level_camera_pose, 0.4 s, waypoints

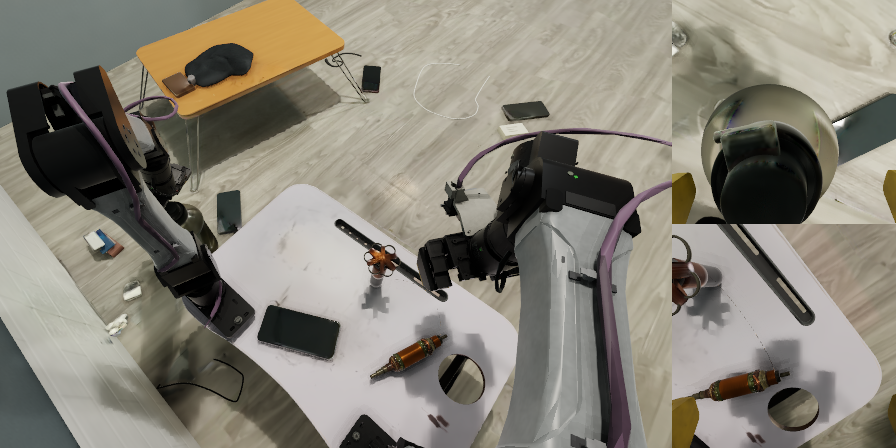R 191 474 196, -4 98 17, 98 0 20, 93. L -403 673 444, -28 95 11, 26 -3 97, 93. Camera 914, 0 87 50, 100 0 0
R548619299496598517598500520093 L399668361472595511526497597093

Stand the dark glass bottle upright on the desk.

R547616299494597523597501523094 L399676358471595506525501597094
